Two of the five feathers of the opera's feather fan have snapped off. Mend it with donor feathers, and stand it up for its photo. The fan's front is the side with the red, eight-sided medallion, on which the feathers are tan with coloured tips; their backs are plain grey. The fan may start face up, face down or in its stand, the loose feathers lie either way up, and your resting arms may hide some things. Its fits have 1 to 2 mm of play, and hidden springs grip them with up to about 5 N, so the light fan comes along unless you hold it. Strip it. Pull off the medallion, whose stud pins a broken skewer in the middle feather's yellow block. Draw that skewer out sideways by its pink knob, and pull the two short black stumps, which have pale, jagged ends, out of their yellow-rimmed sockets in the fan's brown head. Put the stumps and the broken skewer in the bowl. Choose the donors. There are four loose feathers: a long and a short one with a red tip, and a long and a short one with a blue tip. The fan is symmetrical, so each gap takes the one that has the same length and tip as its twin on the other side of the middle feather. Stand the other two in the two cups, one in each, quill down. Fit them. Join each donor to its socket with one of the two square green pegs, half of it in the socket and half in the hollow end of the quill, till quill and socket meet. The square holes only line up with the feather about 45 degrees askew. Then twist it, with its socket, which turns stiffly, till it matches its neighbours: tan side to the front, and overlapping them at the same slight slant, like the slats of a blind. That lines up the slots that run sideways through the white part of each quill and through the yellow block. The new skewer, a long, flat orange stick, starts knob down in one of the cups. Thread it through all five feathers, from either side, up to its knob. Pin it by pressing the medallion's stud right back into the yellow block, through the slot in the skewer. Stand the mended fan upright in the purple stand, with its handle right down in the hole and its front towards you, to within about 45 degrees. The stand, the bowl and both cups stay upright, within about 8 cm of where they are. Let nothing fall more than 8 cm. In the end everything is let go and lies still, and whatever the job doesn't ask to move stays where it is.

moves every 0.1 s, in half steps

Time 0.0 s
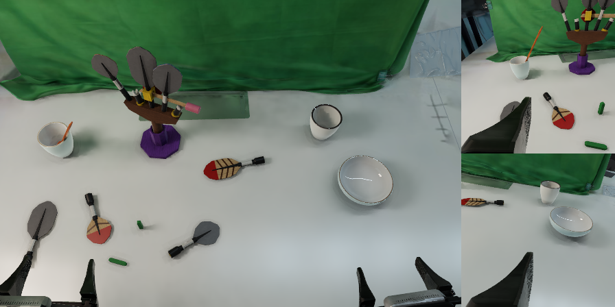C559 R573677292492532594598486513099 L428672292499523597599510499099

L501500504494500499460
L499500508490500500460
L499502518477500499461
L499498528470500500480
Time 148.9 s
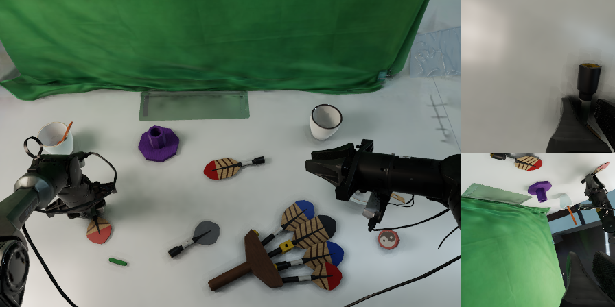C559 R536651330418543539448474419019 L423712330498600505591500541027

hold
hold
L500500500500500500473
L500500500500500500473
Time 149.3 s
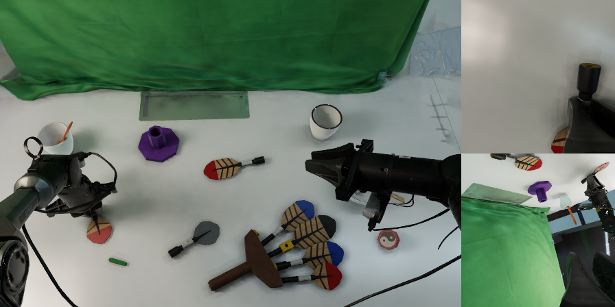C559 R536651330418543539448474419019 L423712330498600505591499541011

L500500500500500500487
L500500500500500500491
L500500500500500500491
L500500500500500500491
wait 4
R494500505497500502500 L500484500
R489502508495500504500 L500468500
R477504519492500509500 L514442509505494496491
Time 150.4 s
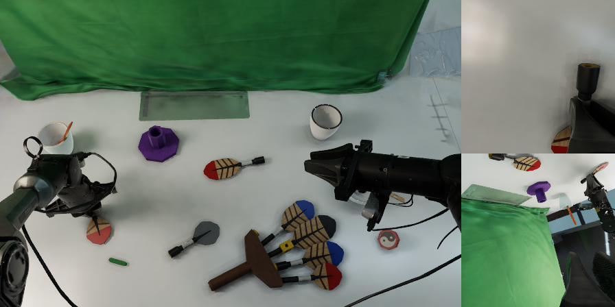C559 R535652330418542538449472419019 L424711330498600505591500541009

R467506529489500513500 L528418521513488491491
R452508540483500517500 L570416548526474478491
R442510545480502520500 L609426567538460467491
R429516549475502521500 L635428572541450458491
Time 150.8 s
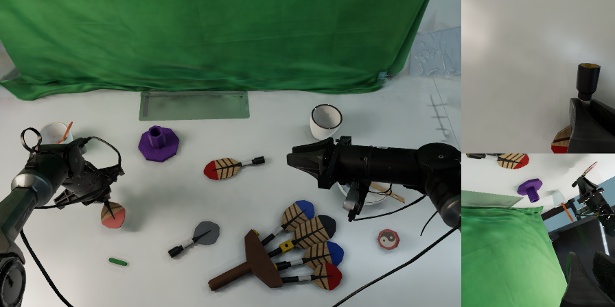C559 R527654334414539532453460421019 L434701337508598517583484554009

R421522551474502522500 L641424577542446449491
R422524545475502521500 L641412570539444442491
R425524540477502517500 L642404565537444438491
R438520533485504511500 L639392554532444432491
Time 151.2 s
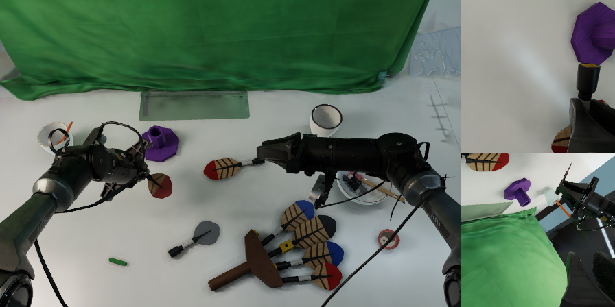C559 R514658340410534527458446427019 L457691347526588541553452570009

R447516529492504506500 L636386547530444426491
R461512524 L620386536524450428491
R470510520 L606390526519456431491
R483506515 L578412515511466445491
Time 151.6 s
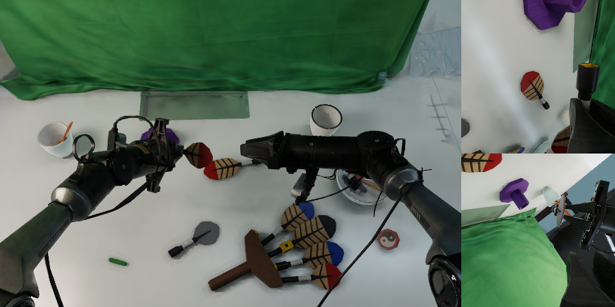C559 R508660342410534526458443429019 L476677352540570559511432573009

R491502512 L559426509508476457491
R495500511 L535446507508486474491
R497500510 L521458505508494487491
R497500510 L512466503507498492491
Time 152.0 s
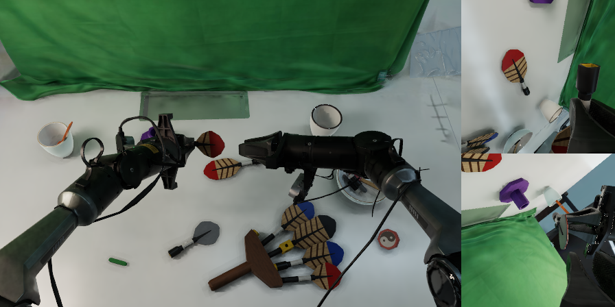C559 R507661342410534526458443429019 L480673353543564563496431573009

R497500510 L510470503506500495491
R498500507 L510470503508502497491
R498500504 L510470503508502497491
L507474502506500498491
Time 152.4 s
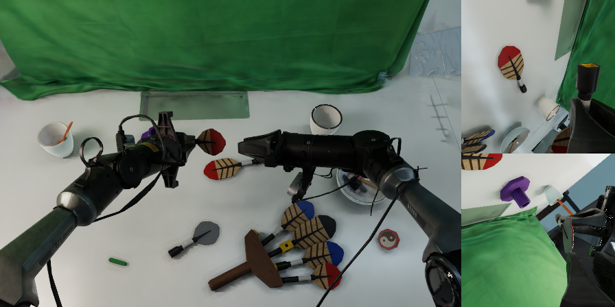C559 R507661343410533527458443429019 L481671353544563564494430572009

L506484501
L503492500
hold
hold
